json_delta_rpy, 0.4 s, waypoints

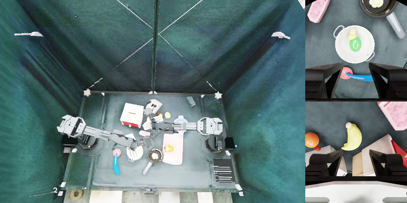R 144 24 64, 44 28 -85, -52 85 1, 55. L -84 122 171, -1 -1 -100, -95 -32 1, 46. Camera -239 21 1207, 43 -1 -90, 3 -100 3

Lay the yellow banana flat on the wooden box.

{"right": {"position": {"x": 0.0, "y": -3.2, "z": -51.5}, "rotation": {"roll": -0.8, "pitch": 0.3, "yaw": 0.1}}, "left": {"position": {"x": -0.1, "y": -0.1, "z": 0.4}, "rotation": {"roll": -0.1, "pitch": 0.0, "yaw": 0.1}, "grip": 0.82}}
